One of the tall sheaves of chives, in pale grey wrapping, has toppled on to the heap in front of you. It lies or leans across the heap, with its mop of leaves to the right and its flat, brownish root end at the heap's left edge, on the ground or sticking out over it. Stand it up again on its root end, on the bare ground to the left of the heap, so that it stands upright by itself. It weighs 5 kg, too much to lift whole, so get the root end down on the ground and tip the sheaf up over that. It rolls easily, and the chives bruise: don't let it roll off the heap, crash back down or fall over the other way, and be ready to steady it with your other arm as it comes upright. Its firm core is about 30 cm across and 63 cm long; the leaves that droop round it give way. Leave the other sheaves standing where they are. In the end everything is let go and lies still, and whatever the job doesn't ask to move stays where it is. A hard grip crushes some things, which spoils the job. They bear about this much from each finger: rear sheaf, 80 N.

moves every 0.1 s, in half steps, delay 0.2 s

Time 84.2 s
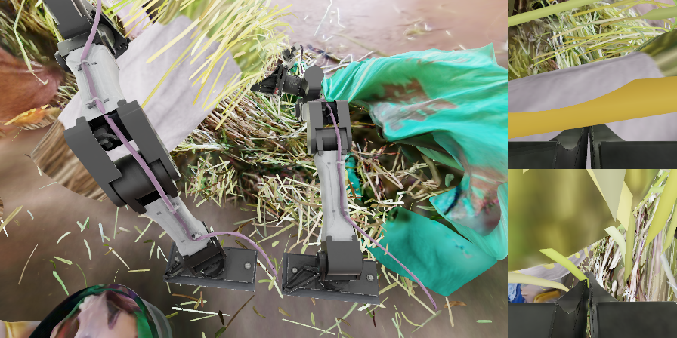C563 R492667412405490529505588547000 L418611399482541590584460536000

R498492500 L536600413466494491500
R498492500 L538604427464498489500
R500492502 L542606431464500487500
R500492500 L542608433464502487500
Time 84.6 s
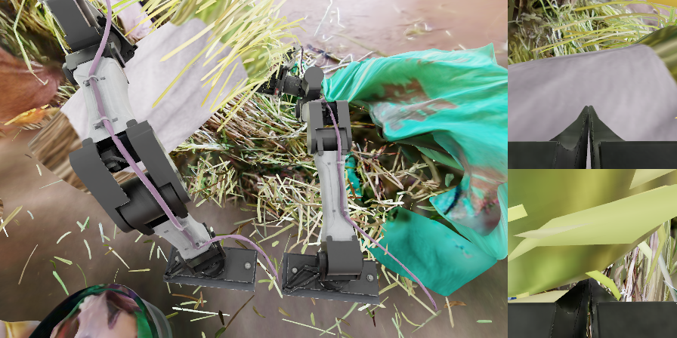C563 R492668412405490529506588548000 L420609391476538589584462539000

R500494500 L540608439466502487500
R500494502 L537606449466502487500
R500494502 L535604451468502487500
R500494502 L535600455470502489500
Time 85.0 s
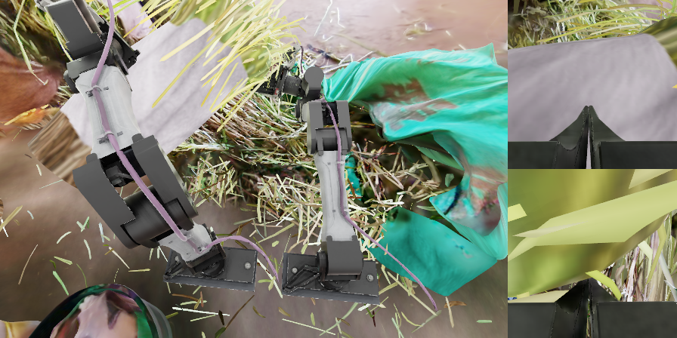C563 R492667412405490529505588547000 L422610386475541588583462541000

R500496502 L535598457470502489500
R500496502 L533594463470502489500
R500496502 L529592469472502489500
R500496502 L527590471472502491500
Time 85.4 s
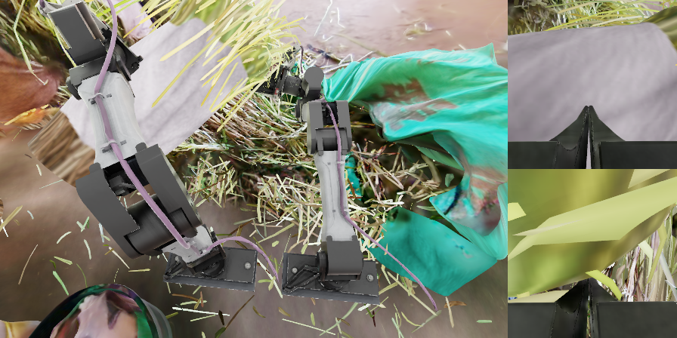C563 R492667412405490529505589546000 L424611383475542587583462541000

R500496502 L527590471472502489500
R500496502 L527588471472502491500
R500496502 L527588473474502491500
R500496502 L527588473474502491500
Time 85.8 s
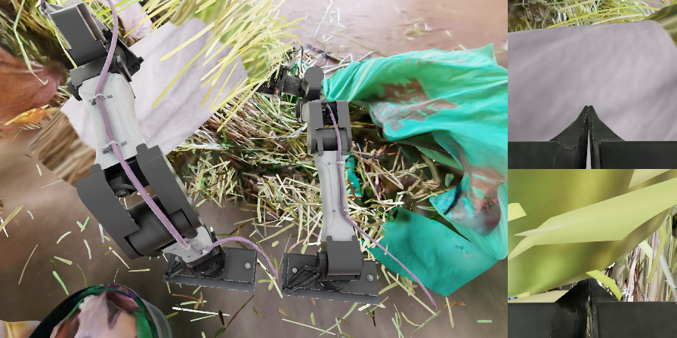C563 R492667412405490529505588546000 L424611383475542587583462542000

R500496502 L527588473472502489500
R500496502 L525588475472502489500
L525586475474502491500
R510496488504504498500 L531596481472506495500
R523494477506508496500 L536604485472512501500
R535496465504510496500 L551610467470510499500
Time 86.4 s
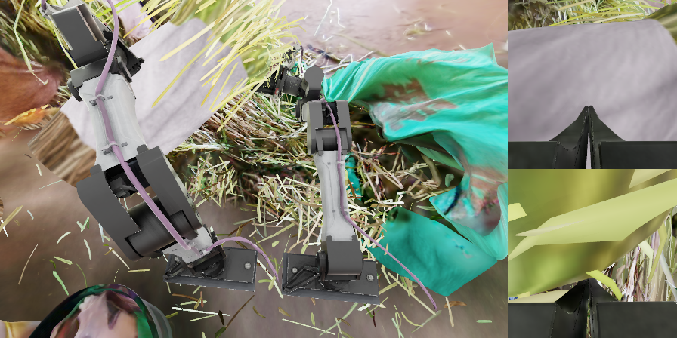C563 R492667412405490529505588548000 L424611382475542587583463542000

R539494459504510494500 L563618446466508497500
R547492459506512494500 L562616426466504497500
R541490473504510494500 L544618431464500495500
R539492473506508494500 L546612435466500495500
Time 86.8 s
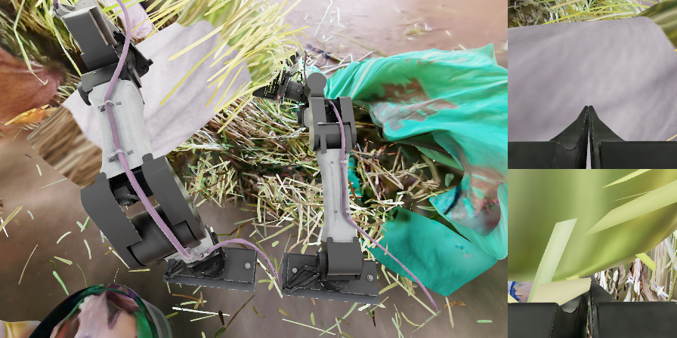C563 R495667406406490534508587549000 L430612380477540589585465538000

R527492477504504494500 L539604449468502493500
R527492471504502494500 L546604441468502493500
R529492469506504494500 L548600441468502493500
R531490469506504494500 L550598439470502493500
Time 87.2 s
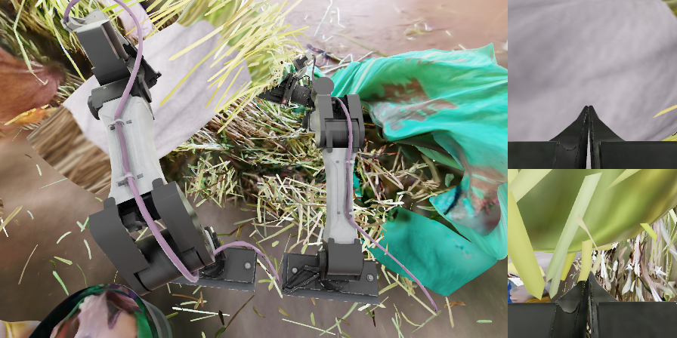C563 R499667403408490538511586550000 L434614375475542587585467540000

R527492473504502494500 L543592447472502493500
R525492475504502494500 L537584455476502495500
R523492475504502494500 L533578459476502495500
R523492475504502494500 L531576459476500495500
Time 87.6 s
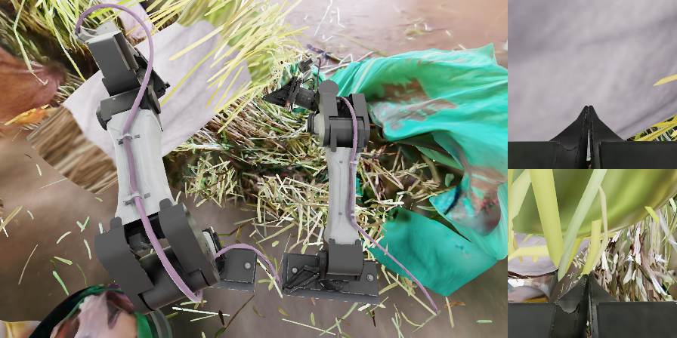C563 R502667401409491540514585551000 L438618369476545586586468541000

R523492475504502494500 L527570463480500495500
R521492475504500494500 L527566463482500496500
R521492475504500494500 L525560463482500496500
R517492476504500494500 L523556467484500498500
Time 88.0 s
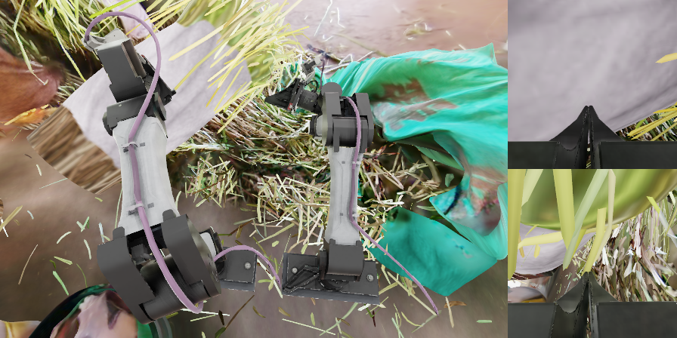C563 R504666399410491542516584551000 L441621367477548585586468541000

R515494478 L517548472486500498500
R510494482 L513544474486498500500
R510494482 L511542478486498500500
R510494482 L511540478488498500500
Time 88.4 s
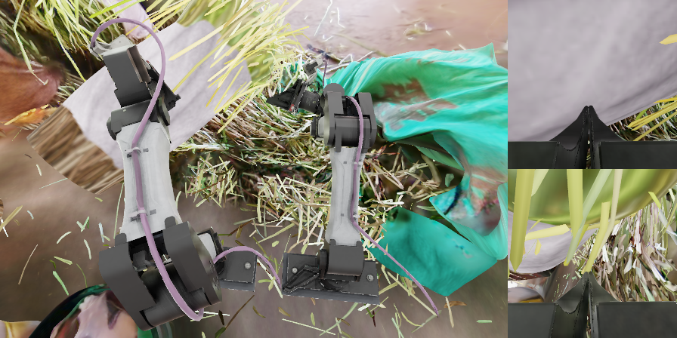C563 R505666398410491543517584552000 L443623365478550584586468541000

R510494482 L509540478488498500500
R508494486 L506536482488498500500
R504498490 L502528488490500500500
R498504492 L500522492494500500500
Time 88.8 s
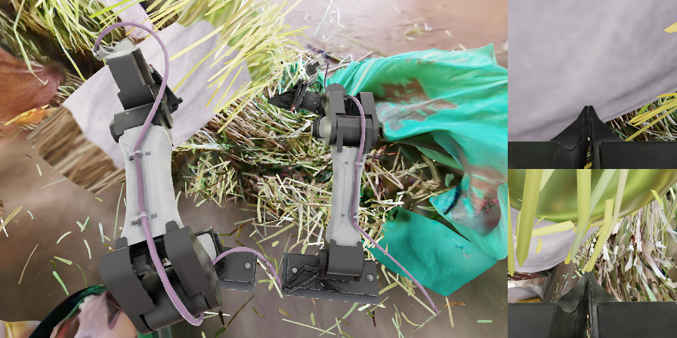C563 R507665397410492544518583553000 L444625363478551583585469542000

R498506494 L500518494
R498504496 L498516494
L498514496
L498512498
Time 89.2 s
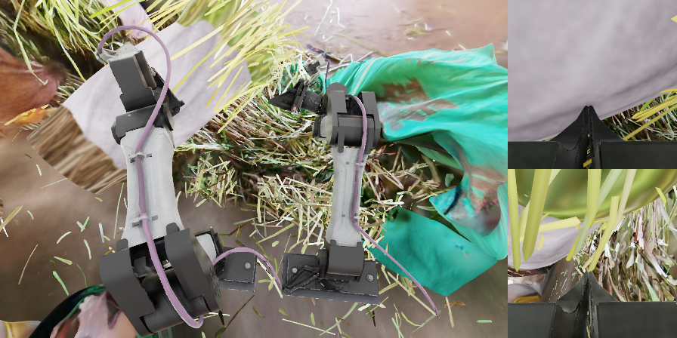C563 R507665396410492542518583553000 L444626363478552582585470542000

L498512498
L498512498
L498510498
L493492474492494504500
L487474450490490506500
L483462454494488508500
L459428471512488516500
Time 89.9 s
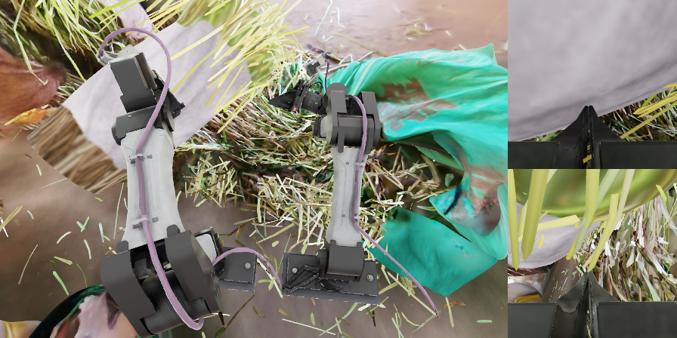C563 R507665396409493542518583553000 L445632357478562575584473547000

L435422470514488518500
L421424466511486520500
L421426468511490520500
L423428468511494520500
